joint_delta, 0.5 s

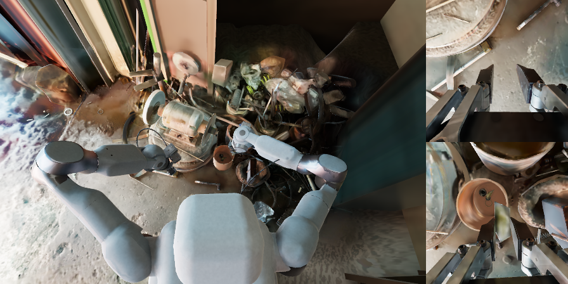R joints 2 51 -58 91 147 -12 68, 496 -133 244, 16 4 -99, -33 -94 -9, 19. L joints -47 -47 119 -111 -102 33 -10, 389 190 269, 11 -13 -99, -76 -65 0, 29. Camera 10 18 1503, 39 -3 -92, -3 -100 2

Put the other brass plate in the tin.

R450610519366484541486481 L500500500500500500500501
